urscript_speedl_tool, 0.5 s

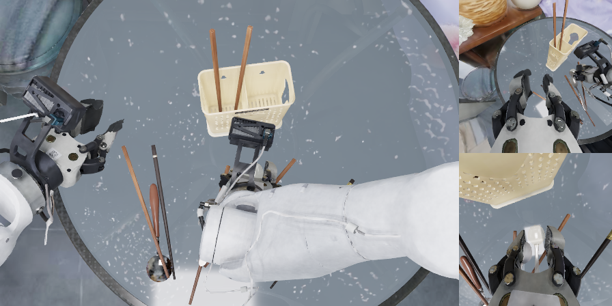R 41 921 178, 10 83 55, 98 0 -19, 40. L -174 727 215, 54 47 70, 79 0 -61, 23. Camera 943, 0 97 22, 100 0 0

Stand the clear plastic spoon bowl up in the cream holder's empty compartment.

speedl(in_tool([-0.004, 0.000, 0.005, 0.00, 0.00, 0.00]), a=5) # right
rq_move(167) # right
speedl(in_tool([0.000, 0.000, 0.000, 0.00, 0.00, 0.00]), a=5) # left
rq_move(204) # left
